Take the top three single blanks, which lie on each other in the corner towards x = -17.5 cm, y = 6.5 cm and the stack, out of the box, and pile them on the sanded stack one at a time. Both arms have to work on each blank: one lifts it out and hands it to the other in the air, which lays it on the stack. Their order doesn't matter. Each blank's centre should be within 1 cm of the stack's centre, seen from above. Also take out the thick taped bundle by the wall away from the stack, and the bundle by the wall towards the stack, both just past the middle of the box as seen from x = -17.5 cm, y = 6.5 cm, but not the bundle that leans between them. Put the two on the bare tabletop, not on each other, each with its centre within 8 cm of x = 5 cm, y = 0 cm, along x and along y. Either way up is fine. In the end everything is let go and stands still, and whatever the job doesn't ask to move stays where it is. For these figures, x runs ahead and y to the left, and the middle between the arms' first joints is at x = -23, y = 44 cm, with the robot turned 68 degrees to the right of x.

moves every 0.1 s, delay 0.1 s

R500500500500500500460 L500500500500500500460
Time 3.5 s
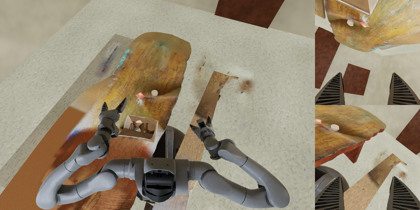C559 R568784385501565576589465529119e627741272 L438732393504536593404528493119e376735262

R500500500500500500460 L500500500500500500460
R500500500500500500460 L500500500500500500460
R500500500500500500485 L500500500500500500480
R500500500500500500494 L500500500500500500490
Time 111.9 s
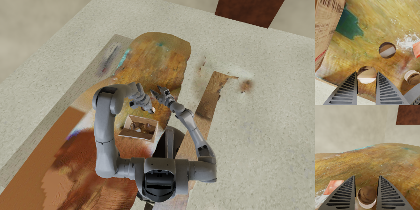C559 R492799464451536579585499553057e565798327 L489803416526595518474489596047e459660343

L499516499
L500515501e481506514
L500511501e475504512
L503511500
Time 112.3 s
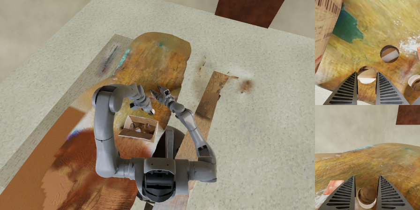C559 R492799464451536579585499553057e565798327 L488808416525595517474489596047e457662347

L503513500
L504510500
L505506500e483505508
L505503501e479503507
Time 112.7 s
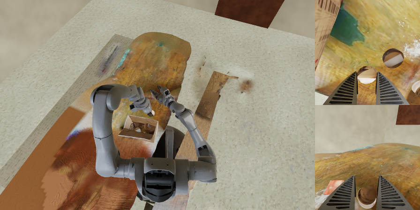C559 R492799464451536579585499553057e565798327 L488813416525595517474490596047e453664350

L502502501
L502500501500500500514
L503499501500500500509
L503499501
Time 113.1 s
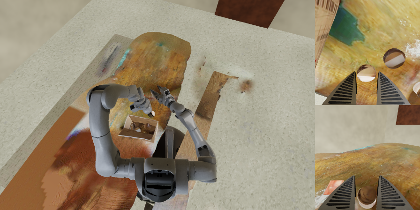C559 R492799464451536579585499553057e565798327 L488814416525595517474490596055e449665352

L503499501
L502499500
hold
L501494500
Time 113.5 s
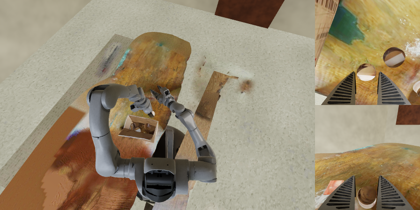C559 R492799464451536579585499553057e565798327 L488814416525595517474490596056e449665352

L500489500
L500486501e486494495
L501485501e484495495
L499485501
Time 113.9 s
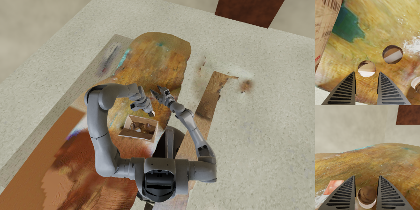C559 R492799464451536579585499553057e565798327 L489810416525595516474490596056e447664351

L499484501
L500483501
L500483502
L500485502e490496494
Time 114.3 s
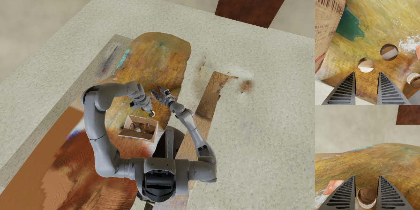C559 R492799464451536579585499553057e565798327 L488804416525595516474490596056e444661348

L500491501e490498498
L499497501
hold
hold
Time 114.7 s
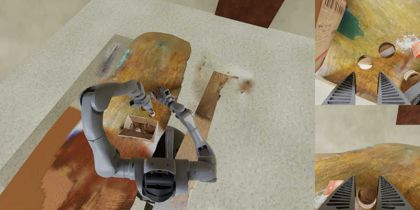C559 R492799464451536579585499553057e565798327 L489801416525595517473490596056e442660347

hold
hold
hold
hold
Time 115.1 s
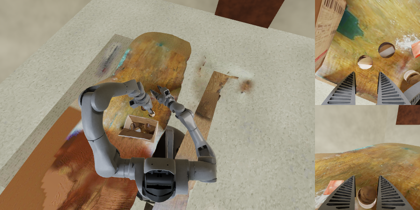C559 R492799464451536579585499553057e565798327 L489801416525595517474490596056e442660347

hold
hold
hold
hold
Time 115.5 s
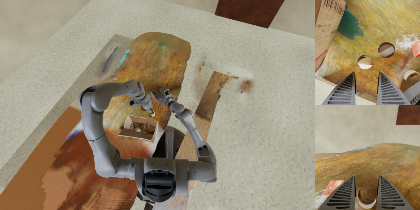C559 R492799464451536579585499553057e565798327 L489801416525595517474490596056e442660347

hold
hold
hold
hold
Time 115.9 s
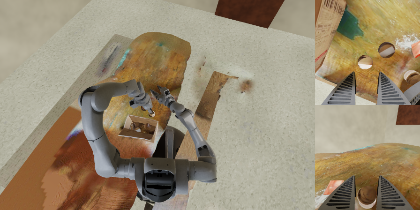C559 R492799464451536579585499553057e565798327 L489801416525595517474490596056e442660347

done
